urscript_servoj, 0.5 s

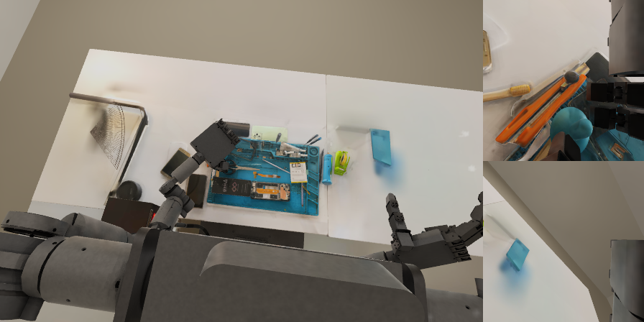R joints 84 -87 28 43 -92 -142 -1, 250 -449 307, 93 1 -37, -2 100 -2, 162, tips -100 4 163, -213 -171 120, -192 -197 119, -51 -80 42, -35 -102 40. L joints -81 -107 -106 54 -108 -52 -7, 425 187 45, 14 27 -95, 99 2 16, 40, tips -109 56 142, -114 95 142, -92 113 145, -47 84 40, -29 104 40. Camera 87 50 1035, 29 4 -96, 14 -99 0
servoj([1.4641, -1.5108, 0.4916, 0.7509, -1.6138, -2.4754, -0.0088]) # right
rq_move(0) # right
set_thumb([-0.100, 0.004, 0.163]) # right
set_index([-0.213, -0.171, 0.120]) # right
set_middle([-0.192, -0.197, 0.119]) # right
set_ring([-0.051, -0.080, 0.042]) # right
set_little([-0.035, -0.102, 0.040]) # right
servoj([-1.4100, -1.8758, -1.8417, 0.9378, -1.8882, -0.9036, -0.1222]) # left
rq_move(195) # left
set_thumb([-0.109, 0.056, 0.142]) # left
set_index([-0.114, 0.095, 0.142]) # left
set_middle([-0.092, 0.113, 0.145]) # left
set_ring([-0.047, 0.084, 0.040]) # left
set_little([-0.029, 0.104, 0.040]) # left

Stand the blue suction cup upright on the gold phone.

set_middle([-0.192, -0.197, 0.120]) # right
set_ring([-0.052, -0.080, 0.041]) # right
servoj([-1.4222, -1.8714, -1.8428, 0.9225, -1.8984, -0.9138, -0.1117]) # left
rq_move(228) # left
set_thumb([-0.109, 0.062, 0.137]) # left
set_index([-0.104, 0.083, 0.135]) # left
set_middle([-0.078, 0.096, 0.136]) # left
set_little([-0.029, 0.104, 0.039]) # left
